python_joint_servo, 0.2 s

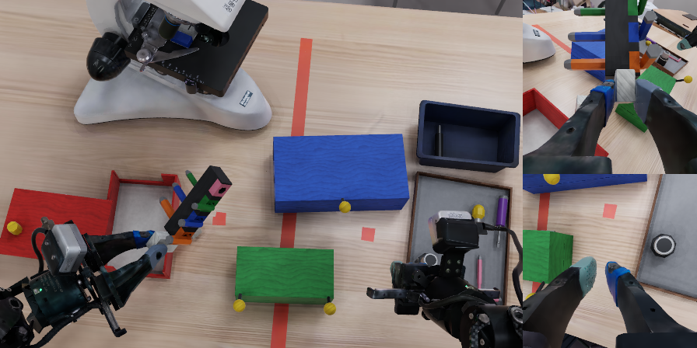R joints -19 46 -19 110 55 -15 -35, 221 -149 98, 48 30 -83, 13 -95 -28, 11. L joints 13 -54 33 72 -25 -38 -51, 214 157 144, 58 -81 -9, -77 -59 24, 14. Camera 37 13 890, 35 3 -94, 9 -100 0
right.servo_j([-0.334, 0.806, -0.325, 1.916, 0.965, -0.264, -0.613])
right.gripper.move(0.011)
left.servo_j([0.229, -0.936, 0.582, 1.262, -0.428, -0.670, -0.894])
left.gripper.move(0.014)

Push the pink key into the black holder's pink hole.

right.servo_j([-0.427, 0.823, -0.283, 1.849, 0.920, -0.243, -0.464])
right.gripper.move(0.016)
left.gripper.move(0.000)
